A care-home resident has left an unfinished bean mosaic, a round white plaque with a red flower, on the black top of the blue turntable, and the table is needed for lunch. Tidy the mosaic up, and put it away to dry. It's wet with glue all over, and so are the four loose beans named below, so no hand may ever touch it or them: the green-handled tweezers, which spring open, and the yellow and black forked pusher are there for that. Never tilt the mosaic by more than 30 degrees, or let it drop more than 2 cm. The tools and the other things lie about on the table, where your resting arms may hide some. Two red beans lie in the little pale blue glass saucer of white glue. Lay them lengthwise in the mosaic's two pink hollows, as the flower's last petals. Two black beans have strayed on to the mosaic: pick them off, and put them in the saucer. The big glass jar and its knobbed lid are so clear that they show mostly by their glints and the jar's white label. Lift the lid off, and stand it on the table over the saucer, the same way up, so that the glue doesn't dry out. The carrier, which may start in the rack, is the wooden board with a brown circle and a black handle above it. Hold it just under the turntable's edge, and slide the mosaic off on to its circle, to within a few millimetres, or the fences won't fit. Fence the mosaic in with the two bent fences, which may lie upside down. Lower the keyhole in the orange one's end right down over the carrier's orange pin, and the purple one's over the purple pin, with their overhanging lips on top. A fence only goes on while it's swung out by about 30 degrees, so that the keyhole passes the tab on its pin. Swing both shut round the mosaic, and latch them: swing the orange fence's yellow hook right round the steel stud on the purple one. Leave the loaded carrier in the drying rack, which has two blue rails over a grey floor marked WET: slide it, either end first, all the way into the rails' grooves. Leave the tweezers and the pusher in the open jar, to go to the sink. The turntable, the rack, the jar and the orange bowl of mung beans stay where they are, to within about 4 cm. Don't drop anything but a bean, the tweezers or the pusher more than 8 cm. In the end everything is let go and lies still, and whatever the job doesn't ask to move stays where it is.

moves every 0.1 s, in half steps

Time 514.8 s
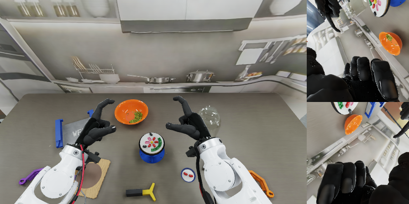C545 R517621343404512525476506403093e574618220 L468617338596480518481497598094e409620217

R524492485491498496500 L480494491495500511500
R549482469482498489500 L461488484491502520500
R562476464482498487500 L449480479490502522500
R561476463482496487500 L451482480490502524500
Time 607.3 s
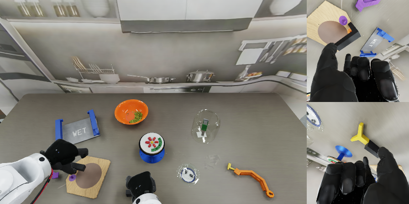C545 R486664296483598498509500400041e554622201 L428652317517598497520500598044e371581221

hold
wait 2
R499514506
R495530511502504500500
R498540508 L494524499
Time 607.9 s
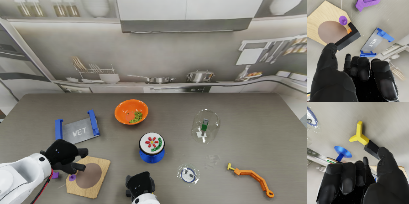C545 R485668298482598500508501400041e553622202 L428653317517599497520499598044e371581221

R500540502 L490546500
R502530500 L494548499
R504522501 L498536500
R493514504498500500477 L510520500499500498481
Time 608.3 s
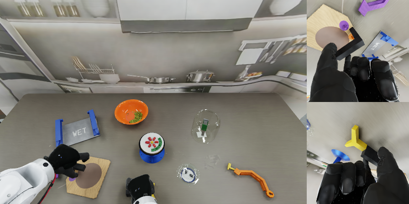C545 R485673298482598499508501400036e552622202 L427661317517598496520500598038e373586221

R484512506498500500477 L520512501499500498481
R486504505500500500478 L516502502500500498479
R496502499500500500489 L506500499500500500487
L500498500500500500494
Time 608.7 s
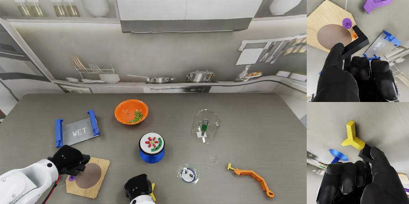C545 R483674298483598499508500400014e551623203 L429662317518598496520500598019e374588221

L500498500500500500494
L502498500500500500494
R500480500500500500504 L502478500
R500460500 L502458500
R498448500 L499446504
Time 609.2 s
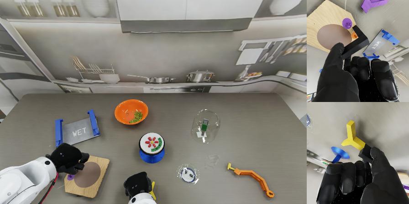C545 R483669299483598499508500400013e551623203 L429657317518598495520501598019e373585221

R499450498 L500446502
R499470498 L501468502
R500490498 L501488502
R501502496
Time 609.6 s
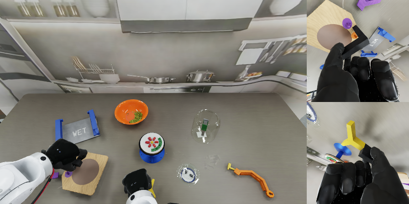C545 R483664299482598499508501400013e551623203 L429652317518598496520501598019e371582221

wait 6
R514472503500496498500 L506498491502490500490
R525446508500494498500 L510498484502478500490
R529432517502496499500 L516502475499478498490
R546446524504492499500 L516504475499480498490
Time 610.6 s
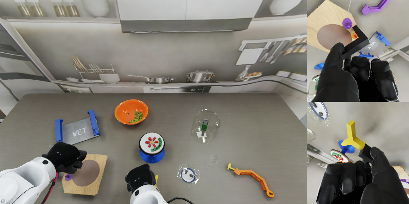C545 R487655299484599497513499401013e555622204 L430651315518598499506499600019e372584220

R561462529505486497500 L516502477500478500490
R574472533505486495500 L518502476498478500490
R551478527505492497500 L515502481499486498490
R553480526503492495500 L512502484500486498490
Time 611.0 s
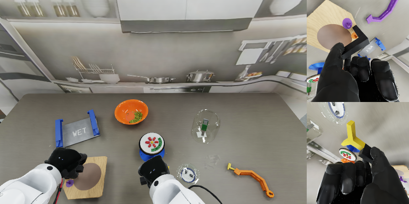C545 R498651303486599497522500403013e565621206 L432651311518598502492499600019e374588218

R559480527503486497500 L511502482500480500490
R576474535505486495500 L518504476498478500490
R555482526505492495500 L516500485499486498490
R553482527505492495500 L516500485499488498490
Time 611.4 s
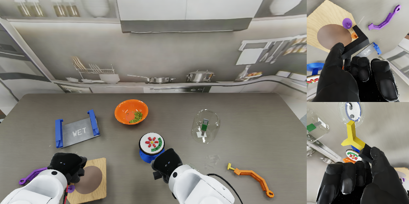C545 R509648307489599497532501405013e574618209 L434651308517598504478500598019e377592217

R558482525503486497500 L510500484500482500490
R578476536503486495500 L517502480500478498490
R555482526503492497500 L514502485499486498490e529538482
R555482528505492495500 L516502485499486498490e537544476
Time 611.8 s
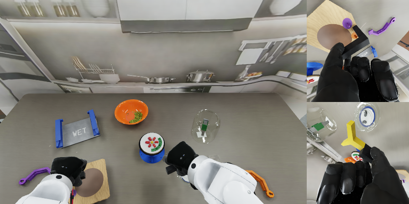C545 R520645310491600497541501409013e582614211 L436651305516598507466499594019e382598216

R560482525503486497500 L511502482500478500490
R578480534503486495500 L515502479499478498490
R555486526503492495500 L514502485499488498490e542538473
R556486524503494495500 L514500487500486498490e554544464
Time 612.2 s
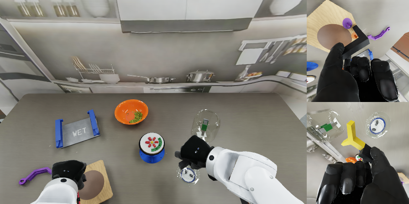C545 R530642314494600498549501413013e590609214 L437651302515598509454499589019e389606212

R560482523503490497500e542466514 L511504480499478498490
R579480532503490495500e547460518 L515506479499476498490
R556486524503494497500 L512504486498486500490e562534466
R559492512502514499500 L515508481498480500490e586540453
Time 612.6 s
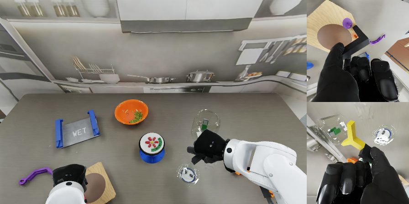C545 R542640318497600499553501415013e596604215 L439651299513598512442498582019e401614206

R565498502502528500500 L513508474498468500490
R548502497502522500500 L516512477497478495504
R527506490501524502500 L514520485499480498500e588520462
R522508485501534504500 L508526485500470502500e616520454
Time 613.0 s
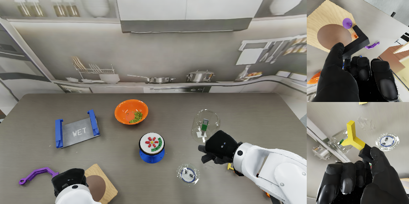C545 R551640317496600501536502407013e596603209 L441652296511598515428497569019e417619199

R518514478501538506500 L511546482495478497500
R512516476501538506500 L506556491497492497500
R508516477501538506500 L499542498e536498478
R506514477501538506500 L499528498e546496474
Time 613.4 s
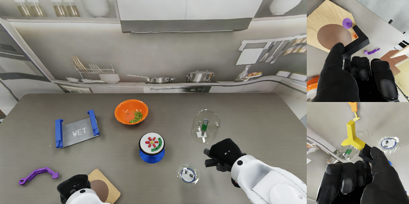C545 R554643313494600503509504400013e589607200 L442660295511598515424499565019e427620195

R502514476501538506500 L497514487496498499519
R498518475501538506500 L493504486498498500519
R496518474500538508500 L496500491500500500511
R496518474500538508500 L499500496e525496483
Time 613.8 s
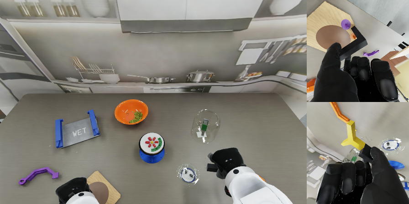C545 R556646309492599506480505402013e580611193 L441661293511598514423499564032e430619192

R496518476500538508500 Le533496483
R494520476500538508500e455514483 L503502497
R494520476501538506500e454514487
R494520476501538506500
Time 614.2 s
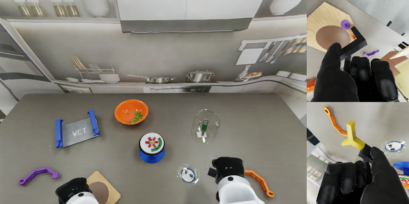C545 R556650304491599510454505412013e570614189 L441661293511598514423499564032e434619190

R494522476500538508500 Le523496491
R496526476498538508500 Le527496490
R496526476498538508500 L499502498
R495526478500538508500
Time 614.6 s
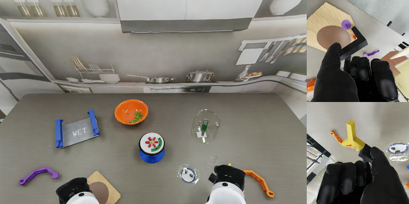C545 R556654299490599513431503428013e559616188 L441661293511598514423499564032e436618189

R497528479501538506500
R497532479501538506500
R496550484501530506500 Le523496491
R496560491499520504500 Le523496491
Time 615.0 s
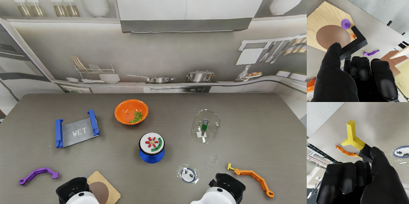C545 R556661295490598516416500446013e549618188 L441661293511598514423499564032e438618189

R498554493500512502500
R499542498500506502500
R500536500e471500501
R501528502e467500500
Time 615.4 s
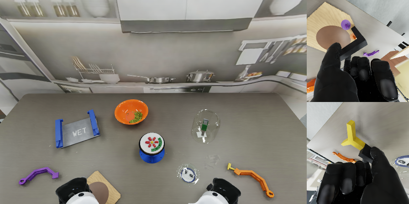C545 R556669295490598516414500449013e545618188 L441661293511598514423499564032e439618188

R502526499
R503518497 Le516496496
R502514499 Le516496496
R502514500e477498501
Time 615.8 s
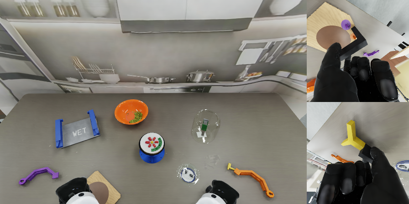C545 R556673295490598516414499449013e543618188 L441661293511598514423499564032e441617188

R504514501e473498502
R504508493500502500520
R505500487500502500520
R504498491500502500510
